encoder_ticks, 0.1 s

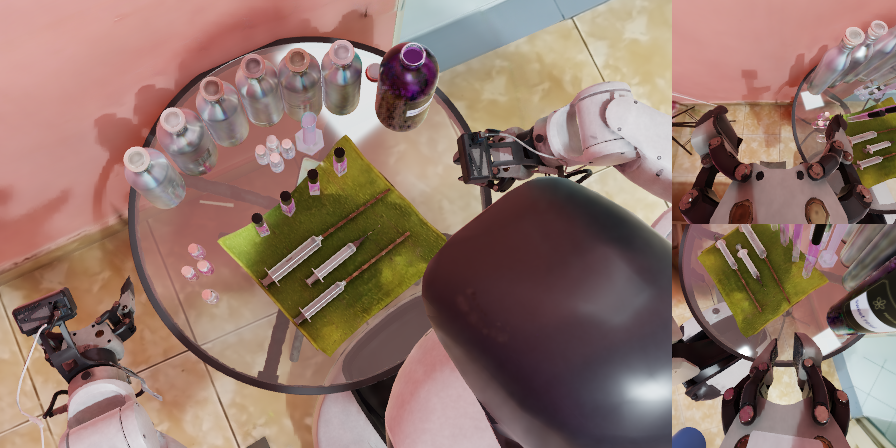R joints -120 -46 103 -129 -49 -40 45, 276 -206 131, 36 61 -71, 85 -52 -1, 20. L joints 88 -76 -112 -118 57 -24 -64, 458 347 233, 80 -21 -56, -25 -97 1, 120. Camera 172 130 1389, 13 -10 -99, -63 -78 0
687,1525,3218,583,1487,1596,2566,20,3050,1186,771,705,2695,1769,1320,120

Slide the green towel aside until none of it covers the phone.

782,1597,3080,577,1488,1623,2627,20,3050,1186,771,705,2695,1769,1320,120
